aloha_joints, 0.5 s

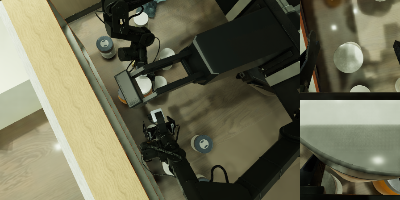R joints 23 102 -37 -80 34 -54, 316 -78 184, 35 83 -43, 92 -40 -2, 81. L joints -41 84 -68 -1 4 88, 335 84 234, -3 -56 -83, -99 15 -6, 101. Camera 382 118 1055, -8 -16 -98, -89 46 0
[-0.709, 1.466, -1.180, -0.021, 0.077, 1.529, 1.00, 0.402, 1.780, -0.652, -1.397, 0.594, -0.947, 0.81]

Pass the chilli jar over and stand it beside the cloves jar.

[-0.315, 1.625, -1.056, -0.479, -0.360, 1.263, 1.00, 0.182, 1.674, -0.765, -1.500, 0.394, -0.508, 0.59]
